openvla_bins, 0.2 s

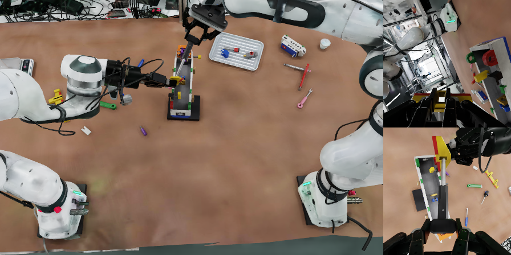R 6 -313 1031, -40 49 77, -89 -40 -21, 48. L -66 -152 1018, 96 13 24, -25 4 97, 20. Camera 1221, 0 -43 -90

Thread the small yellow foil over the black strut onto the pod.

128 128 128 128 128 128 25 128 127 126 128 128 128 1
